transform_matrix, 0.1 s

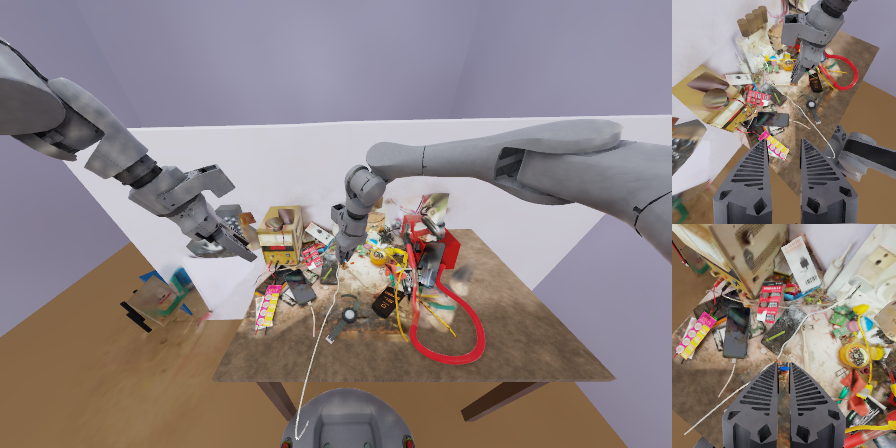R 544 1 153, 20 13 -97, 55 -83 0, 19. L 416 259 333, 24 -33 -91, -81 -59 0, 59. Base. Camera 54 26 663, 82 0 -58, -1 -100 -2
right matrix: 0.809 0.553 0.199 0.544 0.538 -0.833 0.130 0.001 0.237 0.002 -0.971 0.153; gripper: 0.019
left matrix: 0.536 -0.809 0.241 0.416 -0.739 -0.587 -0.329 0.259 0.408 -0.002 -0.913 0.333; gripper: 0.059
base: 0.000 0.000 0.000

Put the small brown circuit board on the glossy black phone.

right matrix: 0.809 0.554 0.198 0.543 0.538 -0.833 0.131 0.002 0.237 0.001 -0.971 0.155; gripper: 0.016
left matrix: 0.537 -0.809 0.238 0.415 -0.739 -0.587 -0.330 0.259 0.407 0.001 -0.914 0.331; gripper: 0.060
base: 0.000 0.000 0.001
